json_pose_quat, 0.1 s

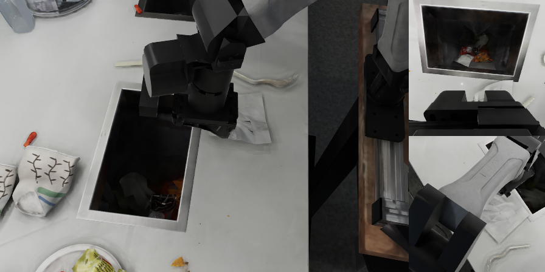R 296 167 52, 11 6 -99, 15 -99 -5, 7. Camera 273 495 650, 8 -46 -88, -98 -18 0
{"arm": {"position": [0.296, 0.167, 0.052], "rotation": [0.027, -0.996, -0.072, -0.055], "gripper": 0.007}}

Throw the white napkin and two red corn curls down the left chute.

{"arm": {"position": [0.363, 0.185, 0.118], "rotation": [0.100, -0.984, 0.071, -0.130], "gripper": 0.000}}
